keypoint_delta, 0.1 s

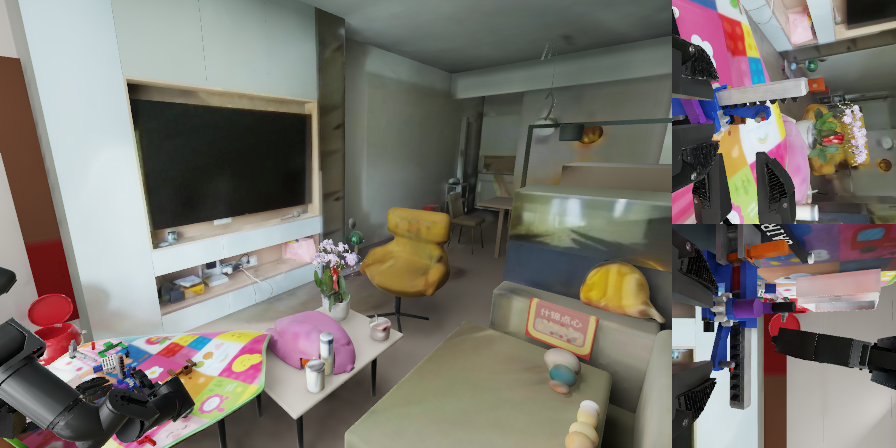R -773 875 1006, -85 -1 53, 1 -100 1, 49. L -859 866 983, 55 18 82, 82 8 -57, 21. Camera 1021, 0 24 97, 100 0 0

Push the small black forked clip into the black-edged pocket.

R500500500500505500500496500 L472505530521492478536490481
